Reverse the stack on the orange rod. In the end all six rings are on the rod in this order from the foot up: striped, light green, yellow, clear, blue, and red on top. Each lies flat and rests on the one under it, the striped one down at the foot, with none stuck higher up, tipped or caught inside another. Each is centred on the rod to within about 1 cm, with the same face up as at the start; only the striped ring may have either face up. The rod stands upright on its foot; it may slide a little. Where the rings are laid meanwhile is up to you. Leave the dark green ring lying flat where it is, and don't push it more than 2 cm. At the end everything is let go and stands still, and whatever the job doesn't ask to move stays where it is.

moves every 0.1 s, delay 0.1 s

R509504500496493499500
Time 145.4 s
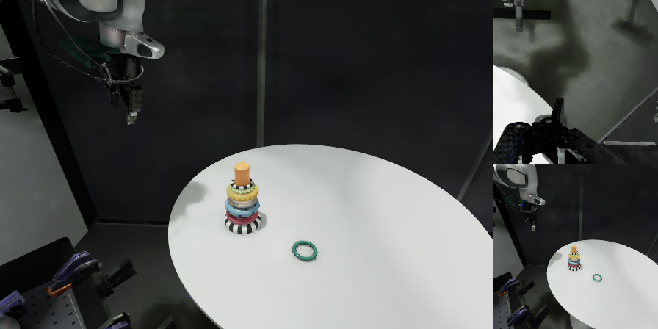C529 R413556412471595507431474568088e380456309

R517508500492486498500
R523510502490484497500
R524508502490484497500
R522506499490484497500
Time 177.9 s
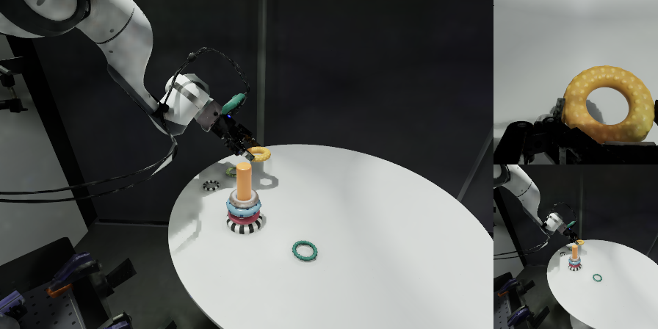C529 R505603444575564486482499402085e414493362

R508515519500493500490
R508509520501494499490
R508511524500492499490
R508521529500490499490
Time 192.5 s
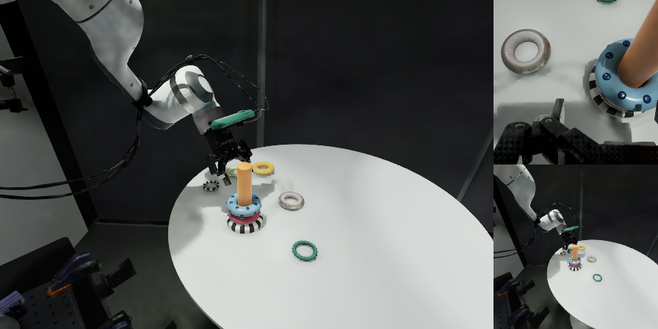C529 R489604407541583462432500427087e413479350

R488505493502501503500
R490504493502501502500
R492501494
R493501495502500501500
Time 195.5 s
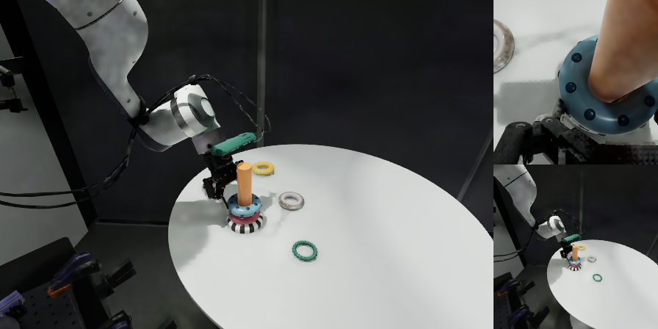C529 R489617396537587466433499425086e416479347

R501501500500500500491
R500501500500500500491
hold
R501486500
R501471500
R500452499
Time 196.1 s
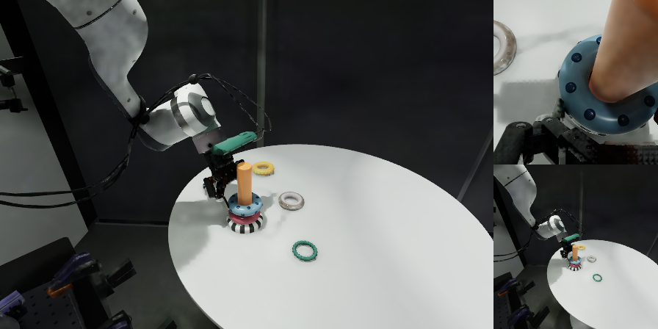C529 R490612397538586467433500425086e414477345

R497448498
R497450498
R498451498
R498451498
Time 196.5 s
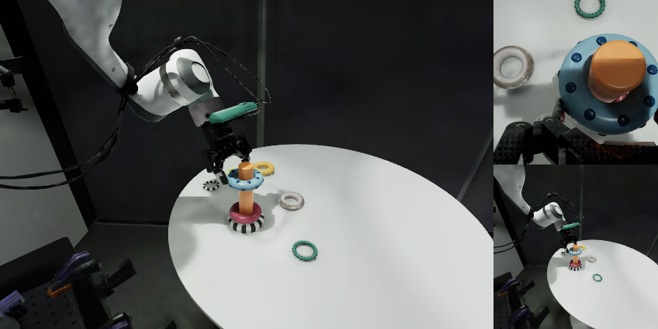C529 R490591397538586467433500425086e407469337

R498450499
R487462504
R477473509
R467492512
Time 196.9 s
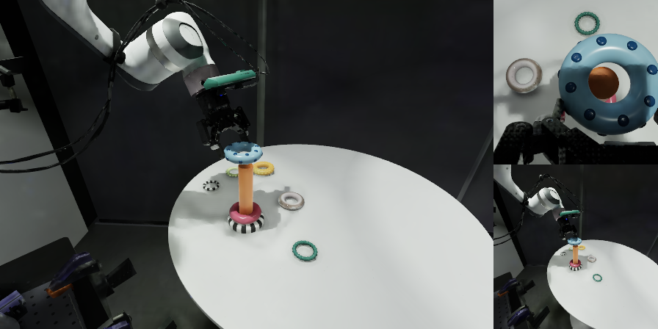C529 R486575399537586467434500425086e401464332

R466502512
R470508510
R474512510
R475517510
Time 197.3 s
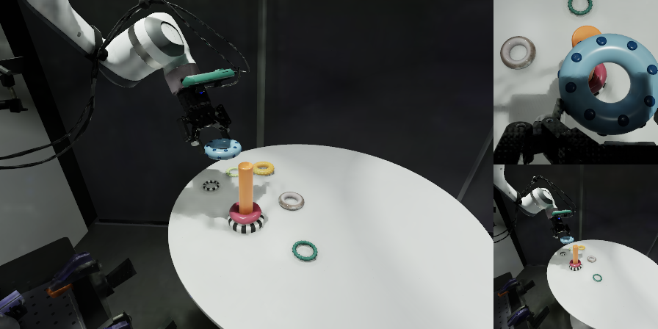C529 R473579404537586466433500425086e399464333

R474522510
R479525509500501500490
R486527506
R489530505
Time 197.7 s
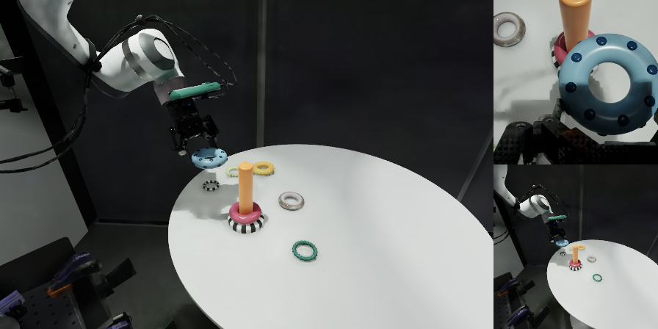C529 R464590407536587466433499426086e400467338

R489532505
R489531505
R491531505500501500490
R492532504
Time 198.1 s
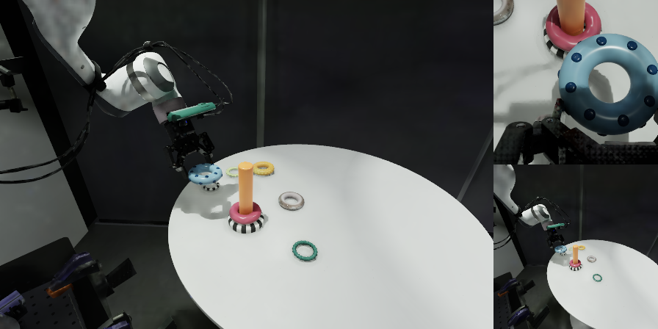C529 R460603409536587465432499426086e403471344

R492531505
R491531505
R493528504
R497524503
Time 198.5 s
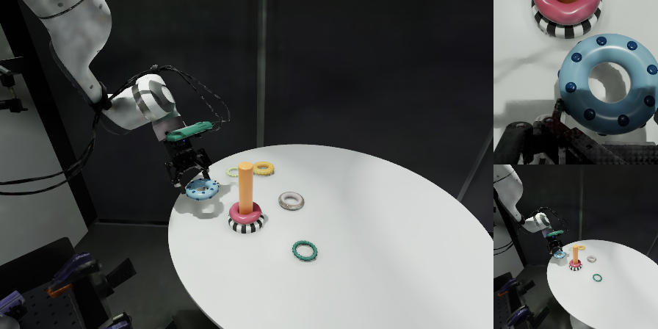C529 R457616410536587465432499427086e405476350

R498519503
R498515503500501499490
R498507502
R500506501
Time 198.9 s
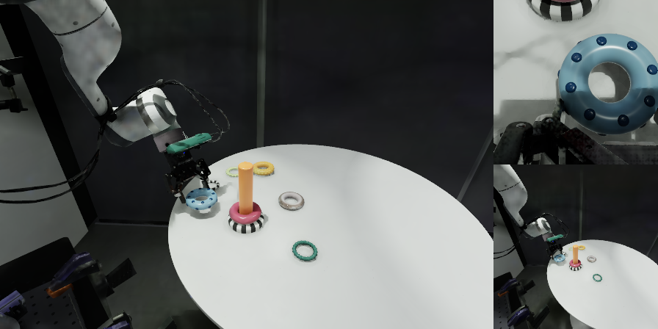C529 R455623411536586465431499427086e407481355

R501506500
R500508501
R500507501
R500505501
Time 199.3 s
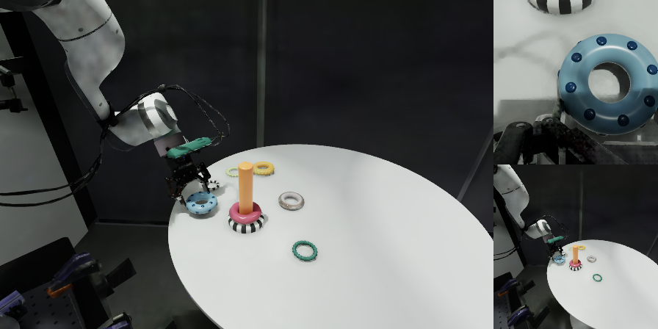C529 R455626411536586465431499427086e408482356

R500506501
R500506501
R501503501
hold
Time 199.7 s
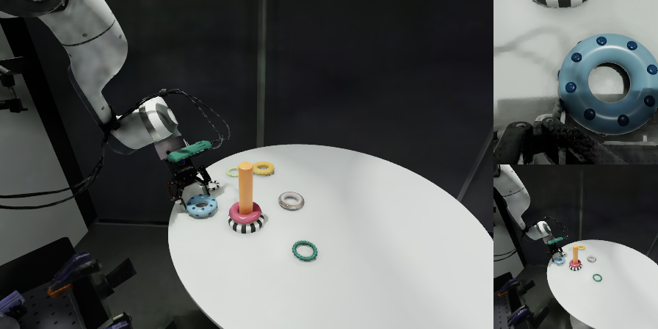C529 R455629411536586465431499427086e408484357

hold
R500499501500500500514
hold
hold
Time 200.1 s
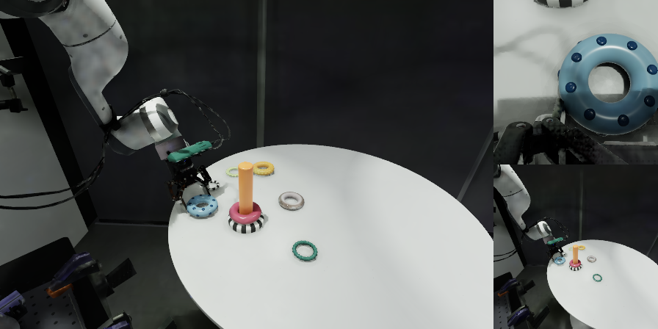C529 R456629411536586465431499427088e408484357

hold
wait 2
R497486502
R495474504
R502466501499500499500
